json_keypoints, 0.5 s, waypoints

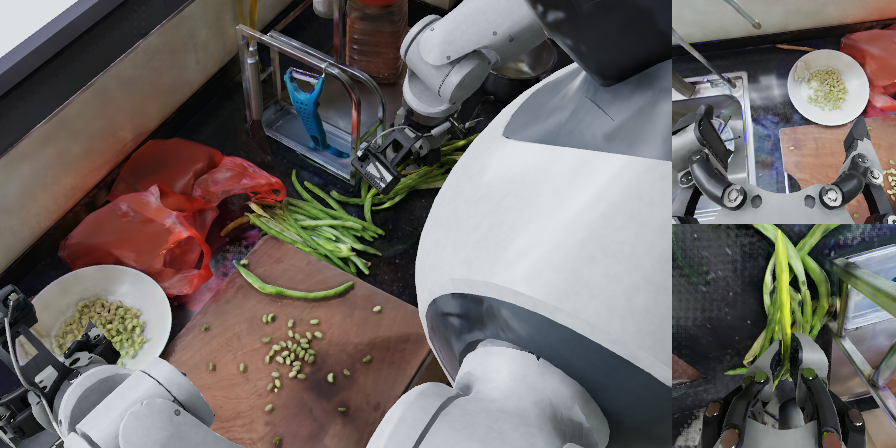R 331 -347 54, 17 -5 -99, 95 -26 17, 8. L 456 246 217, 80 -10 -59, -13 -99 0, 121. Camera -6 402 966, 32 -52 -79, -85 -53 0
{"right": {"points": [311.0, -341.7, 172.6, 317.8, -343.7, 52.0, 344.1, -350.9, 56.8]}, "left": {"points": [359.2, 258.2, 287.2, 446.7, 176.3, 216.8, 464.3, 315.7, 216.7]}}

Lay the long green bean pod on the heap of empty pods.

{"right": {"points": [311.8, -341.6, 161.6, 321.4, -344.6, 41.5, 341.4, -350.1, 45.1]}}
